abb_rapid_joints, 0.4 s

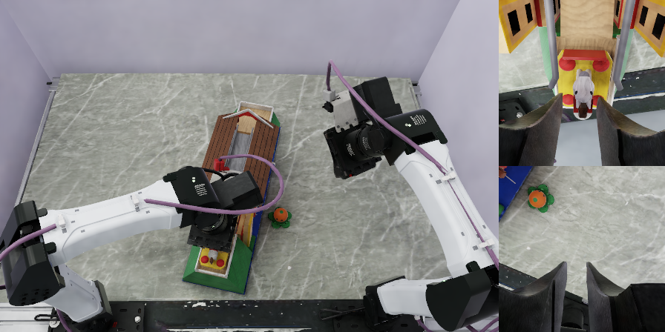R joints 17 75 81 -71 -5 -7, 253 -213 242, 41 22 -89, 43 -90 -2, 19. L joints -67 87 76 -71 -12 -52, 125 53 156, 26 -6 -96, -23 -97 0, 33. Camera -189 9 974, 52 -4 -85, -2 -100 3
T_ROB_R: MoveAbsJ [17.1,74.8,81.4,-70.8,-5.0,-6.6], vmax, fine, tool0;
T_ROB_R: g_MoveTo 19.0;
T_ROB_L: MoveAbsJ [-66.7,87.5,76.0,-71.1,-12.1,-51.6], vmax, fine, tool0;
T_ROB_L: g_MoveTo 33.0;

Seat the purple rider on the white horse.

T_ROB_R: g_MoveTo 19.7;
T_ROB_L: MoveAbsJ [-67.3,87.7,80.3,-76.9,-12.4,-52.1], vmax, fine, tool0;
T_ROB_L: g_MoveTo 33.9;
